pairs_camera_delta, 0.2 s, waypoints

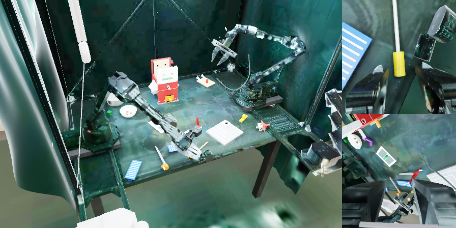R 251 -294 1413, -53 80 28, 85 51 16, 33. L 92 200 1205, 31 48 82, 76 39 -52, 38. Camera 936, 0 -78 -62

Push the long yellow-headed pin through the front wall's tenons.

R: position x=+0 y=+0 z=+0 | L: position x=+4 y=+5 z=+12 rotation rx=+0.3 ry=-0.8 rz=-0.1 grip=-1
